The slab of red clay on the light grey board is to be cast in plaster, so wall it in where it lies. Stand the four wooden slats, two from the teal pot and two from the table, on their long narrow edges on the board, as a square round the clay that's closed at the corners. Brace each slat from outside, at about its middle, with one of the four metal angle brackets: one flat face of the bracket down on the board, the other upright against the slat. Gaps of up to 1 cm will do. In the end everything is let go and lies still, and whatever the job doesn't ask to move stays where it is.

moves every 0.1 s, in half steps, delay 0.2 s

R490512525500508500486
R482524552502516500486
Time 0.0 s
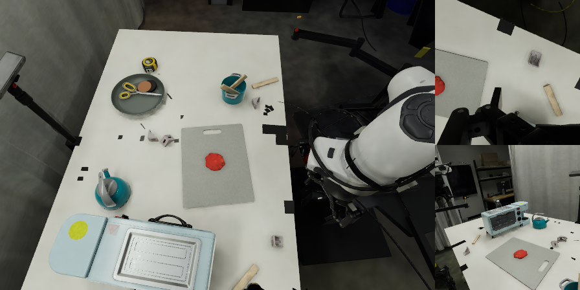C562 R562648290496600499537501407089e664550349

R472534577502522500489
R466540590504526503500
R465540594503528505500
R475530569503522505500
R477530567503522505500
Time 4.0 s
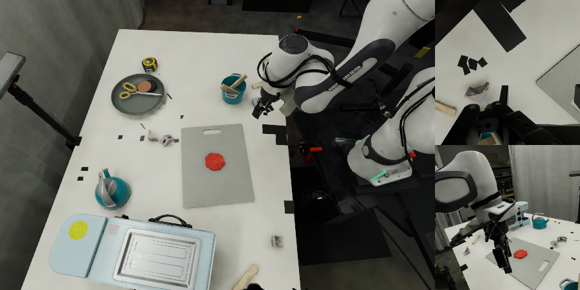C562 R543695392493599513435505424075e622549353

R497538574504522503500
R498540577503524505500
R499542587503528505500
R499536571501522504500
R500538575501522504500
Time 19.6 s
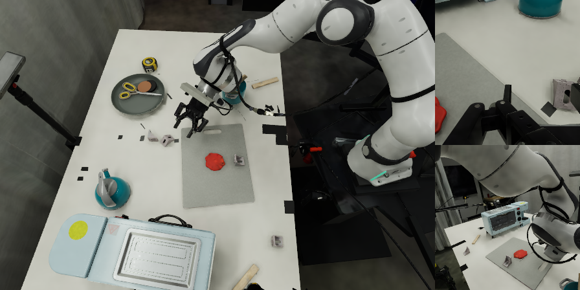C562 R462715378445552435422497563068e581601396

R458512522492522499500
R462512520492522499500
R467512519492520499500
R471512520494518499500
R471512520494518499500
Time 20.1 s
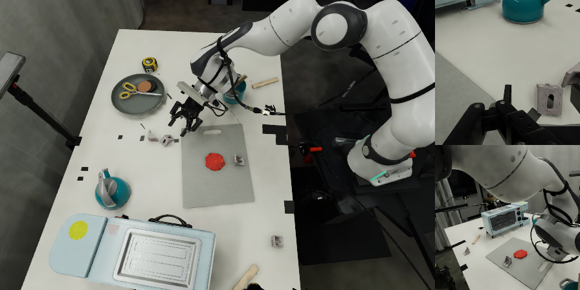C562 R456715380440549437427497568068e580605396

R471512520494518497500
R477512517494518497500
R482512513496516497500
R488512512497514495500
R490512513497512495500
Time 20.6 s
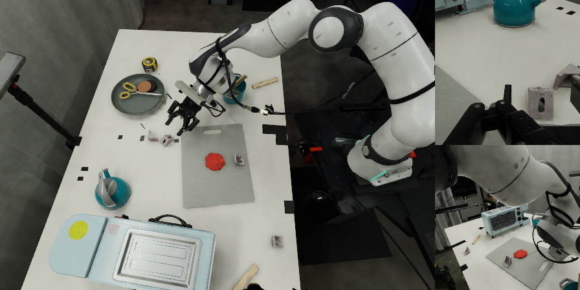C562 R453715381437547438429498570068e579608396

R492510513497512495500
R492512513497512495500
R495510509498510498500
R495506505498506498500
R498502502
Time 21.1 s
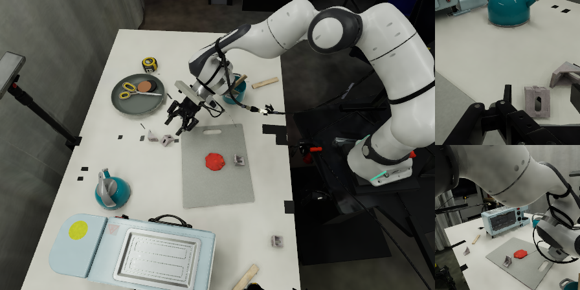C562 R452716382436547440431499573068e579608396

hold
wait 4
R495510495
R489520490
R482536483
R479544480
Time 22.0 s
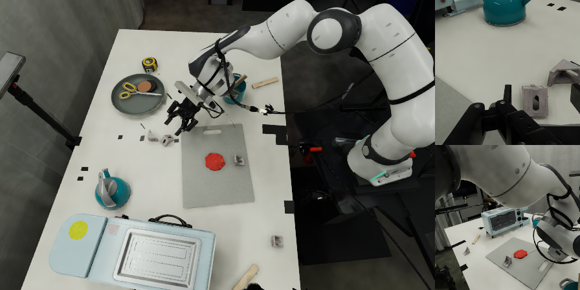C562 R451717383435547441433500574068e578610396

R480540483502498500500
R482538487
R483532493
R486528496
R488528498
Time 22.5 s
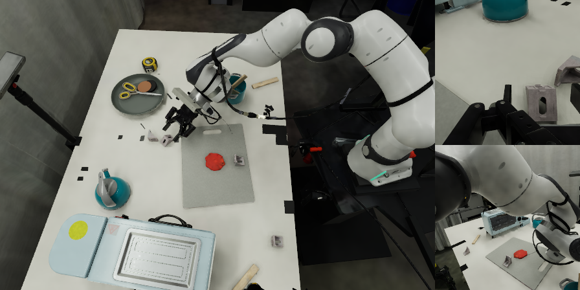C562 R449723379435547441433501574068e576615395

R492522499
R494522499
R494522499
R494524497
R496524497
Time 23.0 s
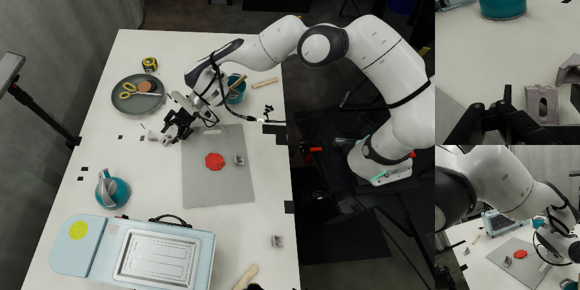C562 R447726378434546441434501575068e574619394

R498520498
R500516500504496501500
R502512502504496501500
R504510503504496501500
R504508501504496501500
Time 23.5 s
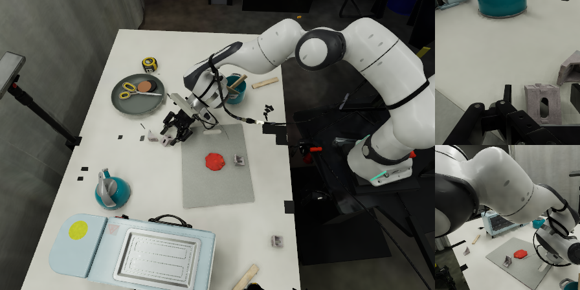C562 R445728377434546441434501575068e574621393

R504506499504494501500
R502502498
hold
hold
R502498498
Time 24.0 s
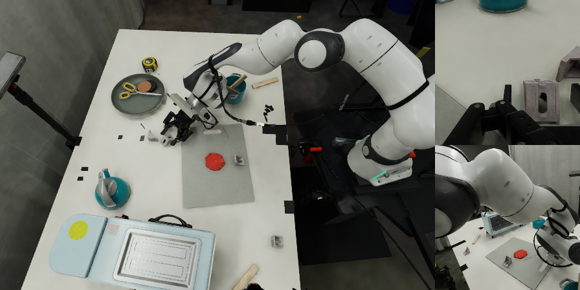C562 R446729378435548441433500574068e573622393

R502498498
hold
hold
hold
hold
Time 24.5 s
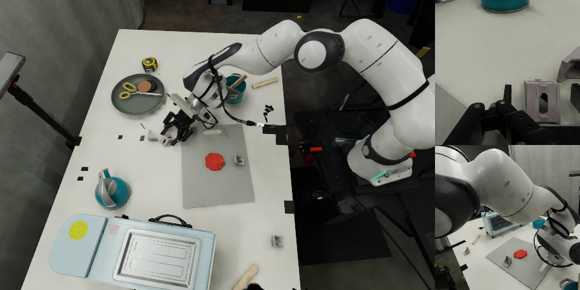C562 R446729378435548440432500573068e573622392

R500498500498502500460
R500498500498502500460
R500498500498502500460
R500498500498502500460
R500498500498502500460
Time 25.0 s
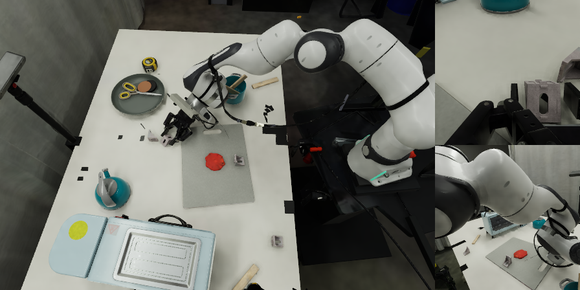C562 R446729377435547440432500573050e573622392

R500498500500502500464
R500498500500502500465
R500498500500502500465
R504476501500500500466
R506454499
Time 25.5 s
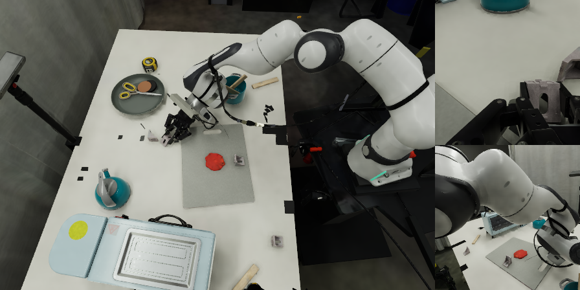C562 R446729377435547440432500573035e573621393

R511438496508496503490
R520428491517494507490
R528442486530486513490
R535460481540482516490
R540478480548480520490
R540488478550478520490
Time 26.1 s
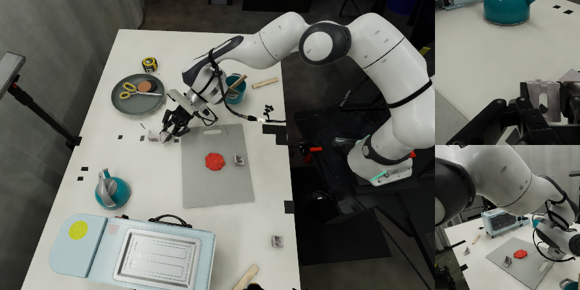C562 R445721377435547441430491570035e574616393

R540492480552478520490
R539490482552476520490
R537488483552474520490
R537486485552474520490
R537486485552474520490
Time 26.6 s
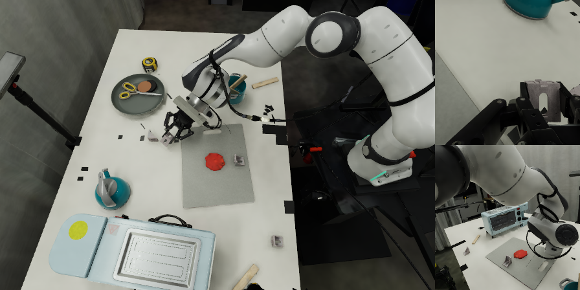C562 R449720373435555447424463554035e576609392

R539486486550474520490
R539486486550472518490
R539486486550472516490
R536484487552470516490
R537484485552470516490
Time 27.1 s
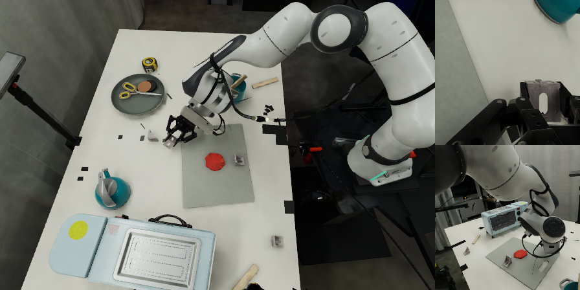C562 R452720370436560453424441527035e576605392

R537484485552468516490
R536484487550468516490
R538486490550468514490
R538486490550466514490
R536486489553466512490
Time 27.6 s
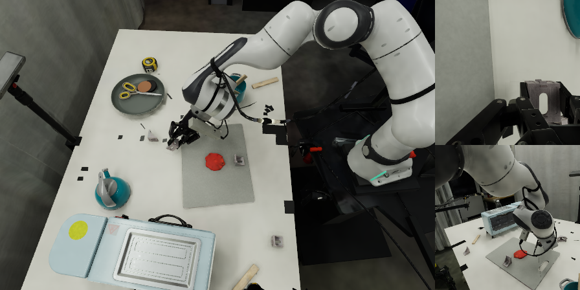C562 R456719366437566459429430495035e577602391

R536484489553464512490
R534484489553464512490
R534484489553462510490
R534486491551462510490
R534486491551462510490
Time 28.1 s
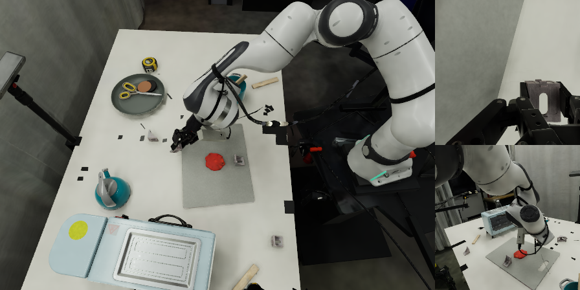C562 R459719363438571466438430465035e577601391

R532486491553460510490
R532484491553460508490
R532484491551460508490
R530482490553460508490
R530482492554460506490
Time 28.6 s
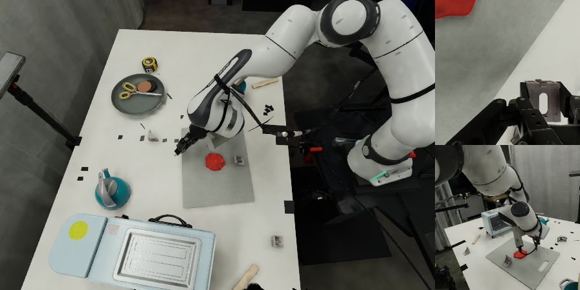C562 R463719360440575473454440435035e577600390

R530482492554460506490
R529482494556458505490
R527480496556458505490
R527478498556458505490
R525474498554458504490
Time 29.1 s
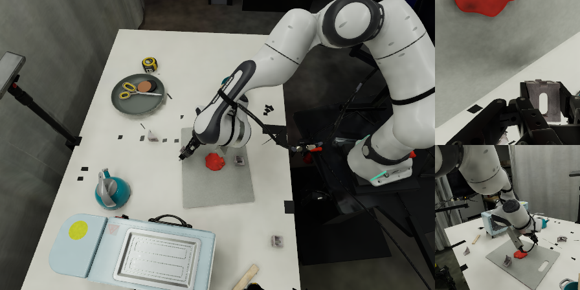C562 R467719355443579480476461411035e575596384

R525474498552458502490
R525474498552458502490
R520482501546464503490
R518488503538470504490
R513498506528480502490
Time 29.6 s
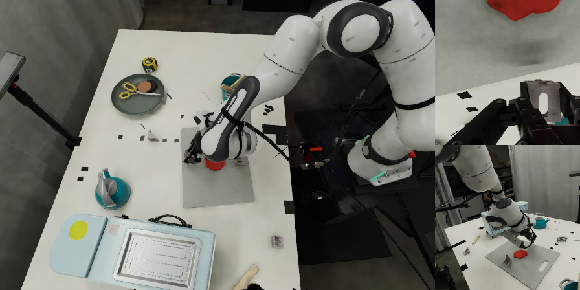C562 R470720353445583488497483401035e573591374

R510506512520486501490e495494477
R504506515516490502490
R500504512512492504490
R499506508510494504490
R499510506510496504490e493508493
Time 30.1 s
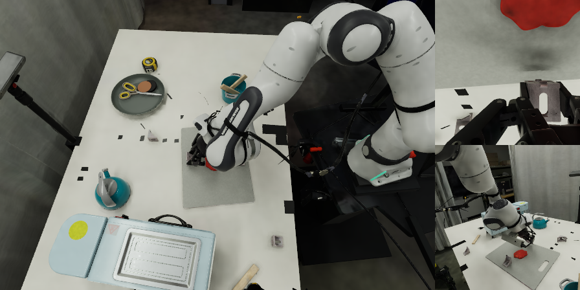C562 R473722352447584492507496400035e571590369

R497512508508498503490
R495506507508498503490
R495500505507500505490
R493496503507500505490
R493496503508500503490
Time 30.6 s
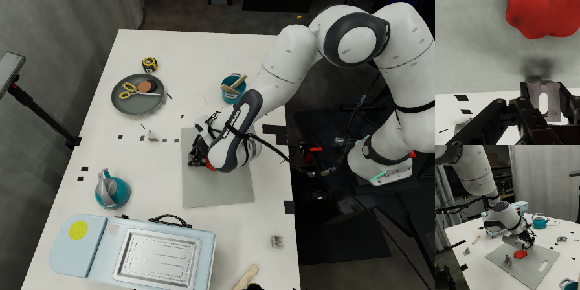C562 R473725353447584492509497400035e571592370

R496496501506498503490
R496496501506498503490
R496496501
R498496502
R498496502
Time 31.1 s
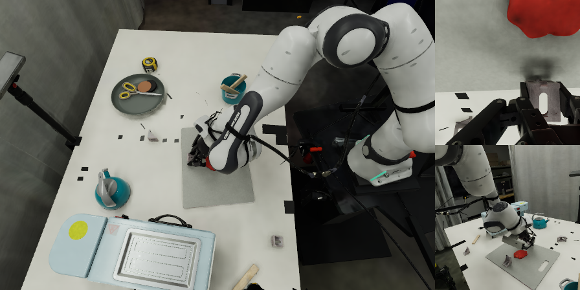C562 R473725353446584494510499400035e570592369

hold
hold
hold
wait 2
R500496500500500500529
R500496500500500500529
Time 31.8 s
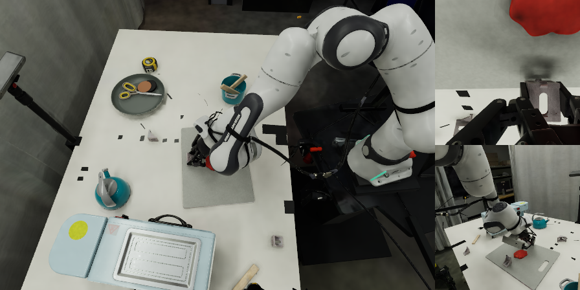C562 R473725353446584495510500401035e570592369

R500496500500500500529
R500496500500500500520
R502488500500500500511
R504478499
R506458499
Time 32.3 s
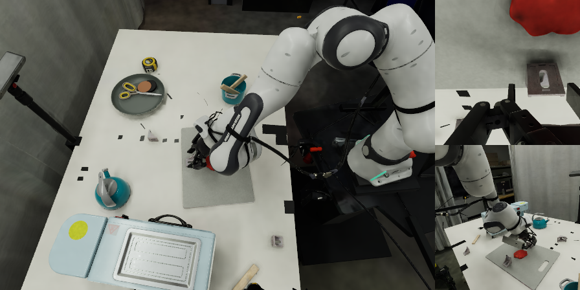C562 R473725353446584495510500401062e570592369

R510440498
R506428503
R499422508497502495500
R478442523497504495512
R458462536496506497512
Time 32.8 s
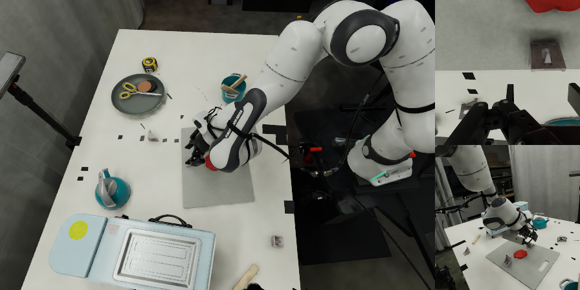C562 R471717354444582496510502400063e572587367

R450484537496506497509
R437502541496506497500
R430514544494506499500
R420518544494506499500e466546483
R437524531494504499500
